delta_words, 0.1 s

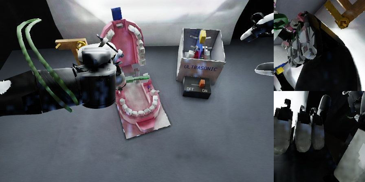R 235 250 274, -87 47 -14, 44 62 -65, 54, tips 37 111 71, 39 34 79, 25 72 4, 39 72 -9, 54 69 -26. L -78 389 319, 57 79 22, -35 -1 94, 14, tips 32 -89 67, 31 -50 67, 17 -69 6, 32 -69 -7, 46 -70 -20. Camera 485, -4 81 59, 100 5 0

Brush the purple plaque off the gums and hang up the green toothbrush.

R right 0 open 5t500500500i500500500 L left 9 down 1 near 2 tipaway 1 tipright 1 close 14t500500500i500500500
